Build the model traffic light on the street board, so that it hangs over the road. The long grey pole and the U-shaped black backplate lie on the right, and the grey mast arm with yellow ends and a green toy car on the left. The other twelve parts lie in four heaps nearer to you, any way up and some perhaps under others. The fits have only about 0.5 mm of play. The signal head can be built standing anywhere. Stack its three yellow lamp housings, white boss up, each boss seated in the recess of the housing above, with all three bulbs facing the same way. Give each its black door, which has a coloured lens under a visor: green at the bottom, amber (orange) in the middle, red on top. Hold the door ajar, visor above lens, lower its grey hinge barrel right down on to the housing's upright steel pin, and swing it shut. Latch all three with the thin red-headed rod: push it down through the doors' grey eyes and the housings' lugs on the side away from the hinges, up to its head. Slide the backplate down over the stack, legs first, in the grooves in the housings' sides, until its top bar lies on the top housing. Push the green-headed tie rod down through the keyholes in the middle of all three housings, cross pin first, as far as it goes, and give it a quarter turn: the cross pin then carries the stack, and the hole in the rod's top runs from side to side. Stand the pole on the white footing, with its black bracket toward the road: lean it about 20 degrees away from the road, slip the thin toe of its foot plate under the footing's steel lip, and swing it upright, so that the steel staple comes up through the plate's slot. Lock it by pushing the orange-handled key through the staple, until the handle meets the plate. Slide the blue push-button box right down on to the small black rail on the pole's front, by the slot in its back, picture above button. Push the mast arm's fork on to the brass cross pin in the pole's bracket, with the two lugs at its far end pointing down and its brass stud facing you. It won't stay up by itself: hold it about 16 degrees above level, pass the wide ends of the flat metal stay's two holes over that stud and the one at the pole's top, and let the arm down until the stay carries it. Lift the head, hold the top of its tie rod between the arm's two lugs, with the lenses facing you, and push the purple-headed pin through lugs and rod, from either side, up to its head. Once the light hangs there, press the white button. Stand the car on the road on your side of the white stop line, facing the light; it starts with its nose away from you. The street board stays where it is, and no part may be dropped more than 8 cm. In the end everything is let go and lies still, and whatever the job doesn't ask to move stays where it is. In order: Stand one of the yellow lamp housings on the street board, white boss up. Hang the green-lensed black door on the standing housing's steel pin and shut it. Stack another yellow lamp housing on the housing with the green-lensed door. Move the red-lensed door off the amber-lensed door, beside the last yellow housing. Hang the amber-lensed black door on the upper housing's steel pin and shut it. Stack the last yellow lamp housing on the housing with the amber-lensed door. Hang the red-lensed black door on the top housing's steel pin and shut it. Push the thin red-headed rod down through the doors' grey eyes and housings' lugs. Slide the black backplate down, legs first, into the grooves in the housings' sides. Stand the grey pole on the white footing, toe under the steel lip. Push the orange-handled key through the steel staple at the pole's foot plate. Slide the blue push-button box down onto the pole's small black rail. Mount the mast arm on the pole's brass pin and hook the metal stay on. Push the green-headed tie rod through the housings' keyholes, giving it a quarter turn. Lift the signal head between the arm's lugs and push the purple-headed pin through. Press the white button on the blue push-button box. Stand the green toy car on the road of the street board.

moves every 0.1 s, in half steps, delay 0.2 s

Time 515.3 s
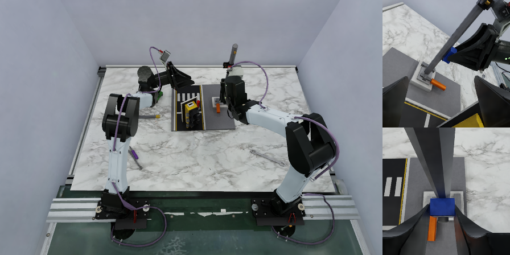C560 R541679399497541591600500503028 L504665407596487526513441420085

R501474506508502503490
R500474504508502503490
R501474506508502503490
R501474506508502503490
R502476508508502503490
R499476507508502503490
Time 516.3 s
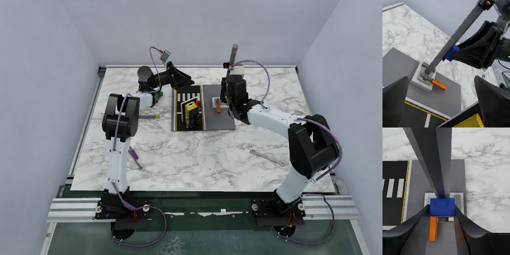C560 R541672399497537593600502502028 L504665407596487526513441420085

R496552506490498494490
R500500500500500500490
R500500500
hold
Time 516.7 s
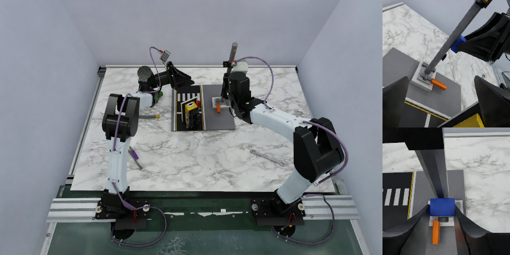C560 R541670400497534594600503502028 L504665407596487526513441420085

hold
R498500496
R496502491497500499490
R497504493
R497508495493500499490
R497510495490500498490
R497512495488500497490
R497516495488500497490
R497522495485500496490
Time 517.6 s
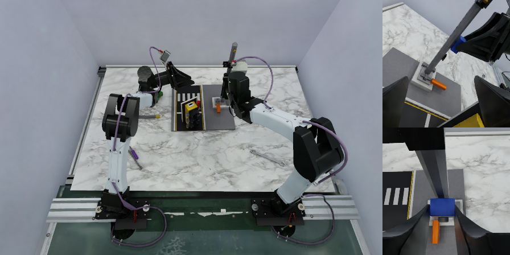C560 R541669400497536593600503502028 L504665407596487526513441420085

R498530496485500496490
R501536497485502496490
R499542498486502498490
R500548500488502499490
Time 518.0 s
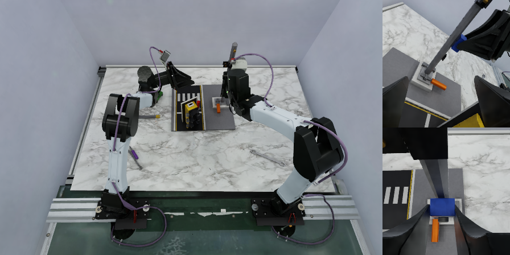C560 R541668400498538593600501502028 L504665407596487526513441420085

R500544500488502499490
R499538498491502500490
R499534498491500500490
R499532498491500500490
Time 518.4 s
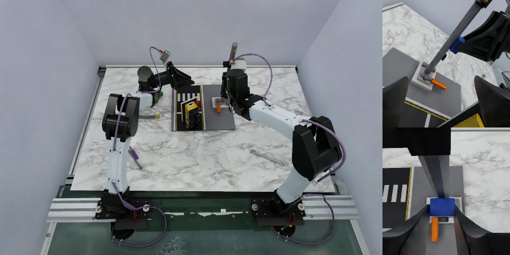C560 R541670400498540592600501502028 L504665407596487526513441420085

R499532498491500500490
R496532497491500500490
R496530497491500500490
R498522496
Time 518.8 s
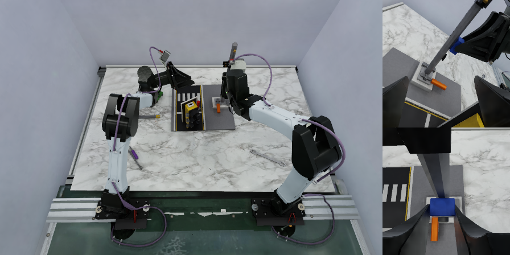C560 R541672400498541591600501501028 L504665407596487526513441420085

R499508498
hold
R498496496
R498496496
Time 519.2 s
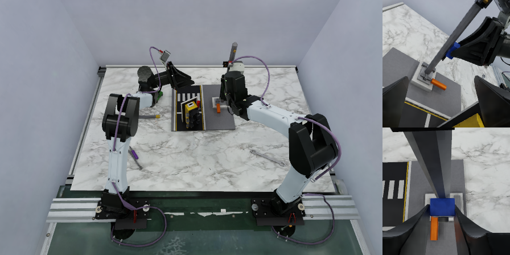C560 R541675400499543590600501501028 L504665407596487526513441420085

R499496498
R499494498
R499494498
R497494499
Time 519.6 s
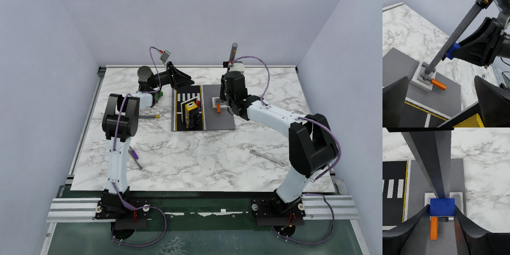C560 R541675400499544590600501501028 L504665407596487526513441420085

R500494500
R500494500
R500494500
R497494499504500500490
R499496498
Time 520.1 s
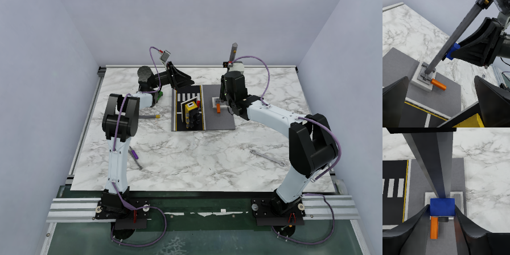C560 R541675399499544590600501501028 L504665407596487526513441420085

R500496500
R503496501504500500490
R499498498
R501502497504500500490
R501506497
R503508496
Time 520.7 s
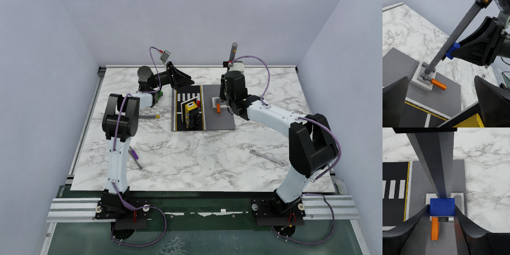C560 R540675400498543590600501501028 L504665407596487526513441420085

R503510496
R502514495
R502514495
R502516495
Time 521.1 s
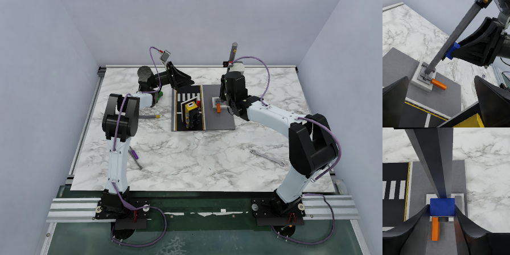C560 R540675400498542591600502501028 L504665407596487526513441420085

R502518495
R502516495
R502516495
R502514495
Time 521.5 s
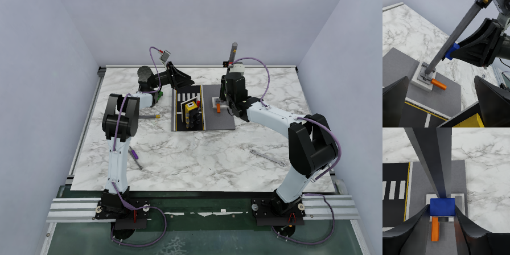C560 R540675400498541591600502501028 L504665407596487526513441420085

R502514495
R502514495
R502514495
R503514496
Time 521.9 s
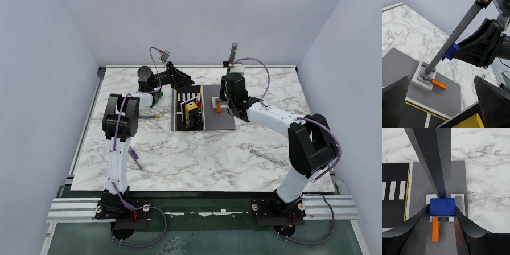C560 R540675400498541591600503501028 L504665407596487526513441420085

R501514497
R501514497
R501514497
R501512497
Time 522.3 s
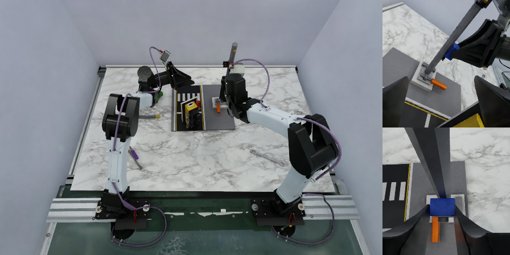C560 R541675400498540592600502501028 L504665407596487526513441420085

R501512497
R501512497
R501512497
R501512497
R501512497
R501512497
R501512497
R501510497
R501508497
R499508498
R499508498
R499508498
R499508498
R499508498
R499508498
R499508498
R499508498
R499508498
R501506497500498500490
R500504496503498501490
R502502495
R501502493
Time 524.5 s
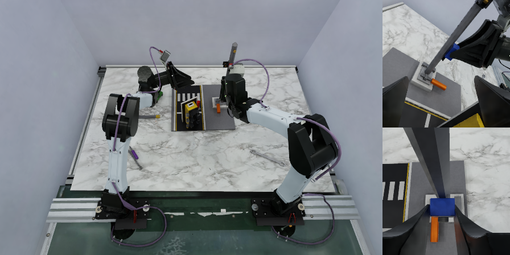C560 R541676400499540592600502501028 L504665407596487526513441420085

R501502493
R504502494
R504502494
R504502494
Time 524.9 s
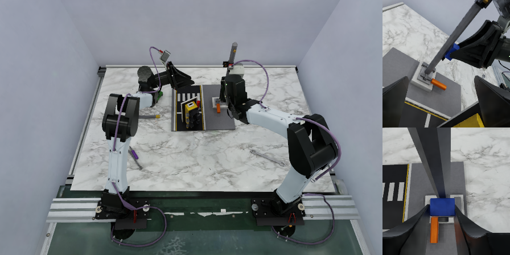C560 R541676400499539592600501501028 L504665407596487526513441420085

R504502494
R504502494
R504502494
R504502494
R504502494
R504502494
R504502494
R504502494
R504502494
R504502494
R504502494
R504502494
R504502494
R503506492
R504512489499498498490
R505514488
R507516488495498498490
R508516489493498499490
R508516489493498499490
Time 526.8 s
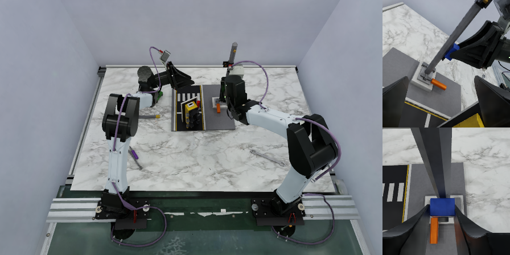C560 R541676400499537593600501501028 L504665407596487526513441420085

R508520489493498499490
R508522489491498500490
R506524490491498500490
R507526492491498500490
R505526493493498499490
R506526495493498499490
R505526493493498499490
R506526495491498500490
R505526493491498500490
R505526493491498500490
R505526493493498499490
R505526493493498499490
R505526493493498499490
R505526493491498500490
R506526495491498500490
R506526495491498500490
R505526493493498499490
R504526494493498499490
R505526493493498499490
R506526495491498500490
R504510494497498499490
R501494493502496499490
R498486492
R497478493
R498478492
R498476492498498501490
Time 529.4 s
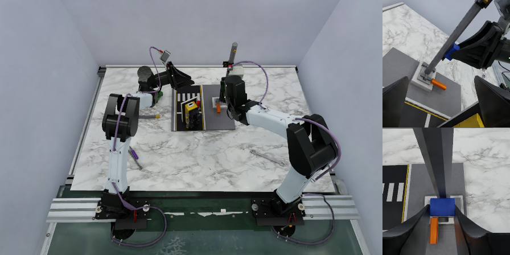C560 R541676400499537593600500501028 L504665407596487526513441420085

R499478494
R500480496496498502490
R501482497
R501484497
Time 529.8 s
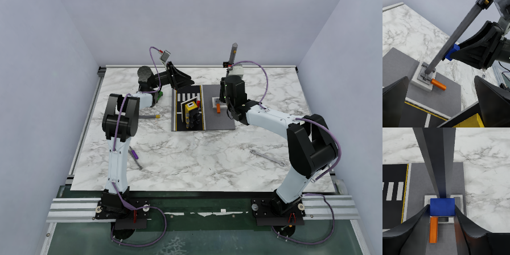C560 R541676399499538592600499501028 L504665407596487526513441420085

R498478501
R501480502499498503490
R501480502
R501480502
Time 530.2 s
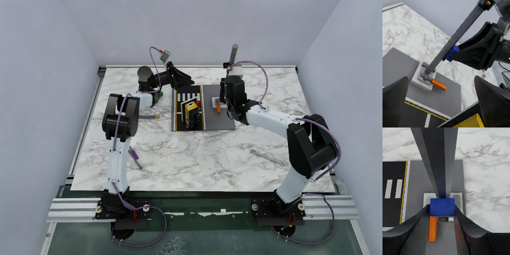C560 R541677399499539592600499501028 L504665407596487526513441420085

R501480502
R501480502
R501480502
R500482500
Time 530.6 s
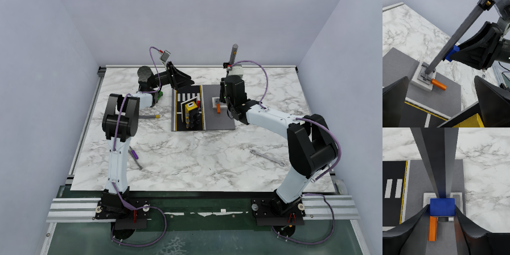C560 R541677399499540591600499502028 L504665407596487526513441420085

R500482500
R500482500
R500482500
R500482500
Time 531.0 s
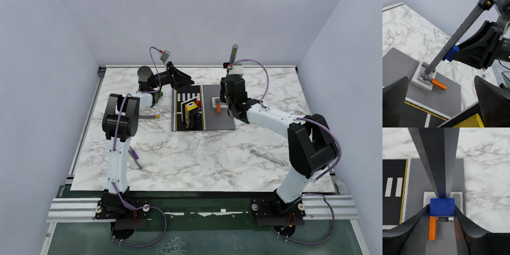C560 R541677399498542591600499503028 L504665407596487526513441420085

R500482500
R500482500
R500482500
R498484501
R498484501
R498484501
R498484501
R498484501
R498484501
R498484501
R498492501504502505490
R498498501503502505490
R498502501
R498508501500502504490
R498512501
R498516501
R498522501
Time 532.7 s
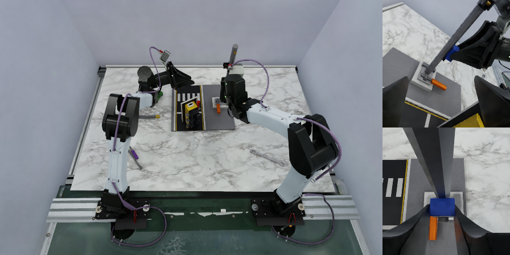C560 R541677399498542591600500502028 L504665407596487526513441420085

R497526499499500503490
R497530499
R498534501
R498538501
R498540501
R498540501
R500538500
R500538500
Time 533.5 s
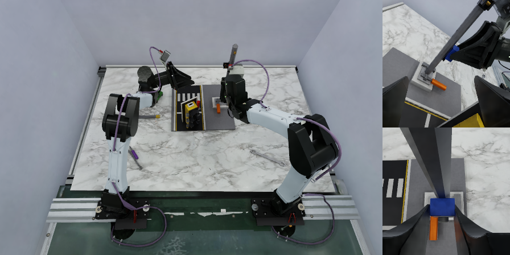C560 R541677399498541591600501502028 L504665407596487526513441420085

R500538500
R500536500
R500532500
R500526500
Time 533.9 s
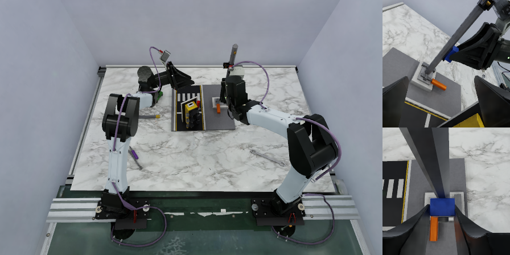C560 R541678399498540592600502501028 L504665407596487526513441420085

R500514500
R500504500
hold
hold
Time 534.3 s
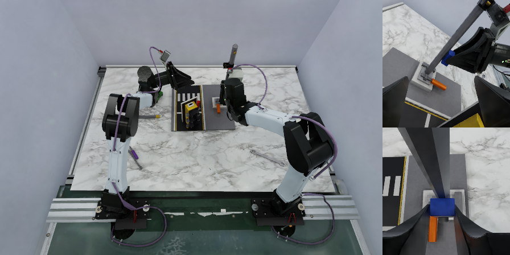C560 R541681399498541591600502501028 L504665407596487526513441420085

R500494500500500500520 L483512506493486503460
R498488501503500501520 L466526512487470506460
R497488499503500501519 L428552502470450517470
R494480501506500504500 L393556494464434526500
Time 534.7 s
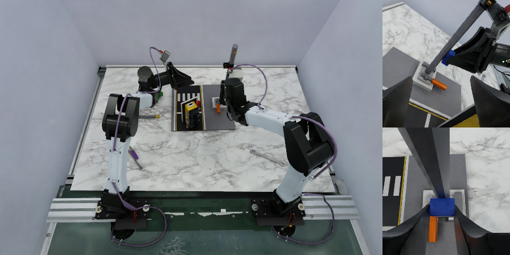C560 R541682399498543590600501502045 L503668407595489529516438424048

R501480475502500499500 L361554470458428542500
R510482446497502493500 L345556451455428553500
R526486403481494476500 L350560433451438559500
R537470375472486460500 L358572422446446562500
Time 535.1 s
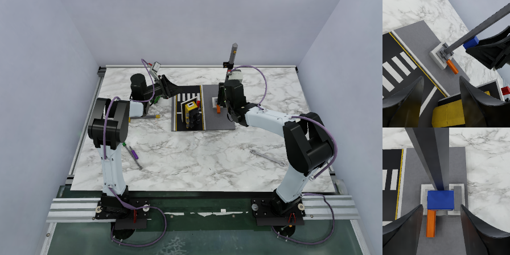C560 R542687395499548588600499502047 L486677402580513558547427450045

R555460375461476448500 L368578415441458566500
R574470382451468435500 L371582409437464566500
R581490392444464430500 L370576401434474570500
R575490403440458431500 L369560399434480570500
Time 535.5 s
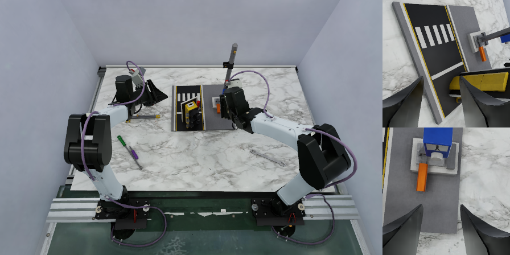C560 R548687376501564576597482513047 L467683393555547569576437482045

R567476414441454442500 L367538405433488573500
R564468420442452448500 L367522405431496573500
R562472421438450455500 L366514407428504571500
R565482419434450456500 L367518409421510567500
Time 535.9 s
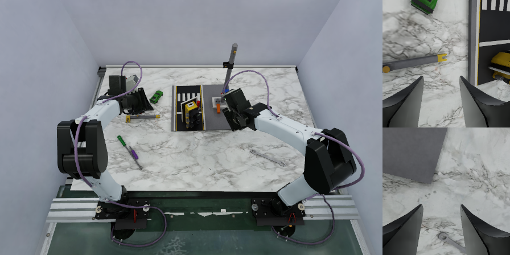C560 R557690360511584552583463541047 L449690382528580554593463506045

R565490419430450461500 L377534431424512559500
R564496420427448464500 L389538450431512549500
R564498420426448471500 L427550478454508529500
R562496421424450477500 L456556501476504514500
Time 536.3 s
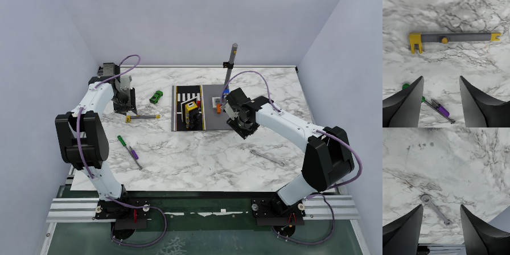C560 R567691348521595524565468569047 L431691377502596527599495510045

R554502438432454484500 L479544499487502504500
R547510450439460489500 L492524502494502501500
R540524467459474493500 L495510503
R537536475476488496500 L495504503
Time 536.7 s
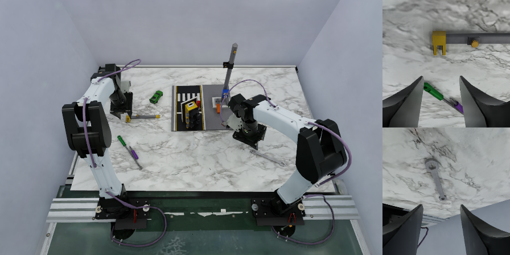C560 R575694337528596495548490587047 L427698377497599517600501509045

R527526482488494497500 L495504503
R515514495495494498500 L495504503
R504500509500494500500 L495504503
R501496511501494502500 L496504502
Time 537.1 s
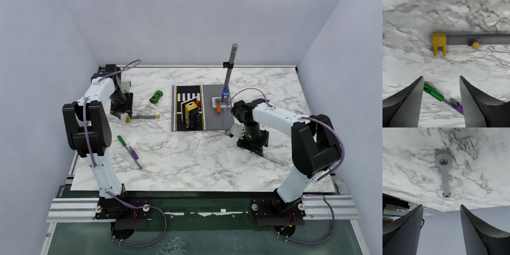C560 R580698333531594485545499589047 L426698377497598517600501509045

R502496508500494500500 L497504504
R503494505500494500500
R503494505
R503494505
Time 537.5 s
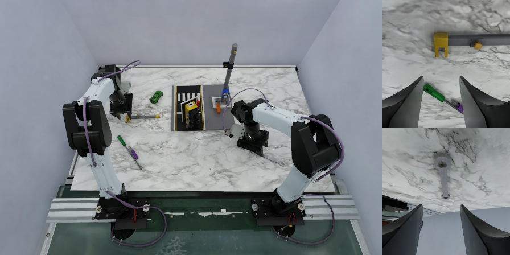C560 R579699333531594486544499590047 L426699377497599516600501508045

R503494505
R502494504
R502496504
R502496504
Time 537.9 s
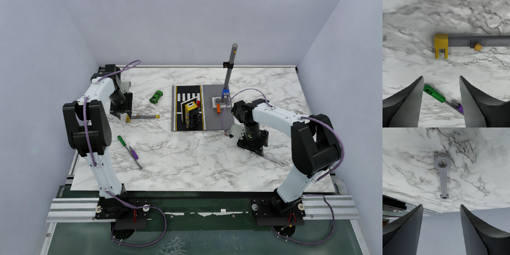C560 R580699334531594486543499590047 L426699378497599517600501508045

R502496504
R502496504
R500496504
R499496503
R499496503
R499496503
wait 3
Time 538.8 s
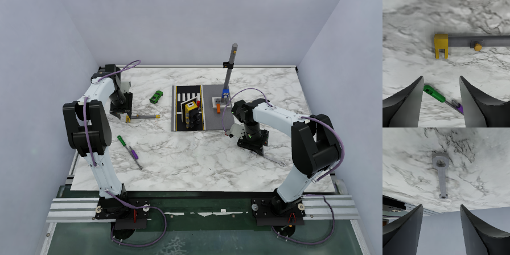C560 R580698334531594487543499590047 L426699378497599517600501508045

hold
hold
R502518504504500503484
R503536507504498505484
R510550502504498503488
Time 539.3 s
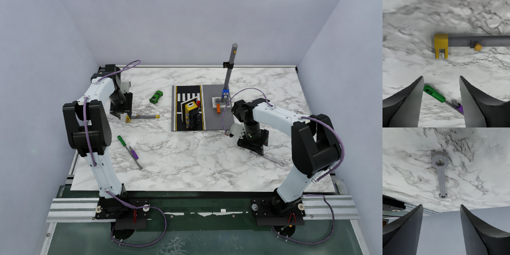C560 R580698334531594487543499590043 L426699378497599517600501508045

R516562492
R521558479495500498500
R522550476492500497500
R515540481493498499500
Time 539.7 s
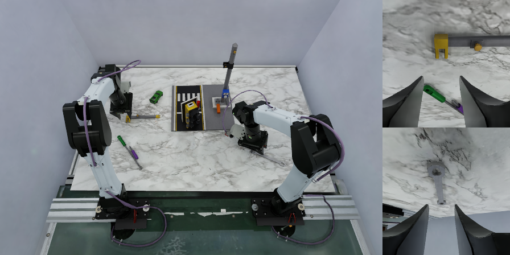C560 R581703334530595489543497590031 L426699378497599517600501508045

R511534486495498498500
R508530489
R506530490
R507526488
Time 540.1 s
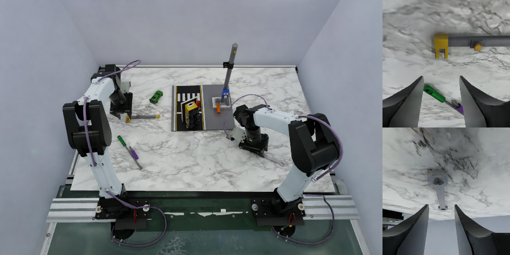C560 R582706333530595488543498590031 L426699378497599517600501508045

R507524488494498501500
R508520485494498501500
R508520485493498499500
R507520483493498499500
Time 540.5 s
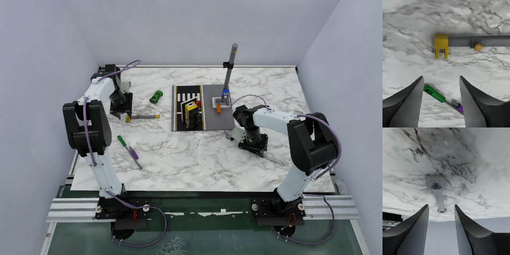C560 R582707334530595488543497590031 L426699378497599517600501508045

R506520484493498499500
R506516486
R504510494
R500504500
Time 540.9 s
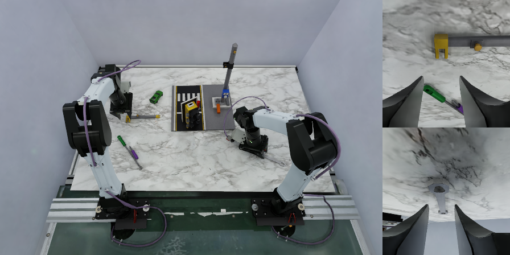C560 R583709332531594486543500590031 L426699378497599517600501508045

hold
hold
hold
hold
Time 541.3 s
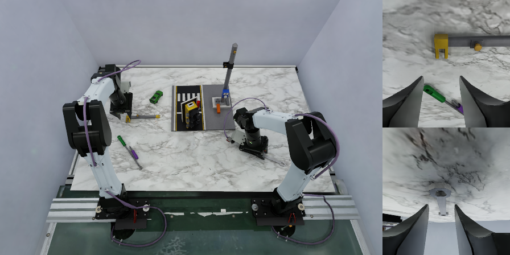C560 R583709332531594486542500591031 L426699378497599517600501508045

R499500498500502500468
R499500498500502500468
R499500498500500500480
R499500498500500500491
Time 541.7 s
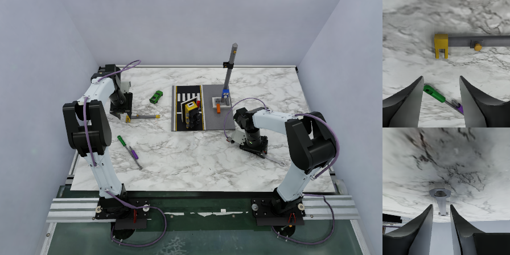C560 R583709332531594486542500591009 L426699378497599517600501508045

R499500498501502502491
R499500498500502500491
R499476498
R497450499500500500491
R496428497
R495406503
R494418510508500503491
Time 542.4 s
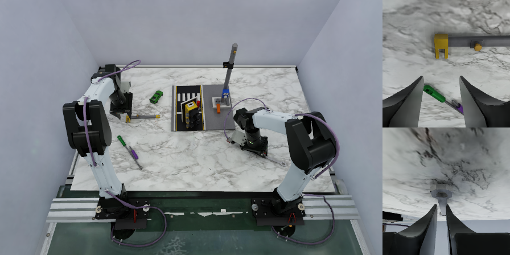C560 R584707331532593483542502591009 L426699378497599517600501508045

R496440506506500504491
R498464501
R498474501
R495478504
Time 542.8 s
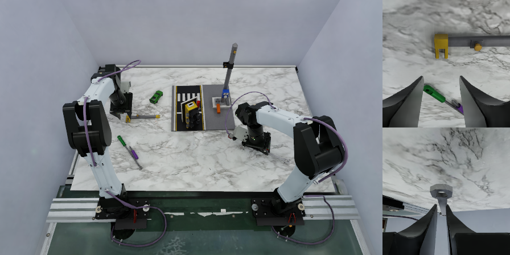C560 R584700331532593484542501591009 L426699378497599517600501508045

R495478507
R495480509505500502491
R495484509505500502491
R496490506
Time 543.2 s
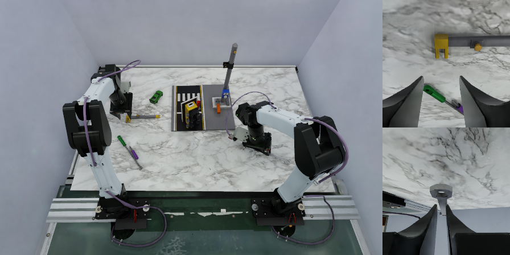C560 R583698331531594484542501591009 L426699378497599517600501508045

hold
hold
hold
hold
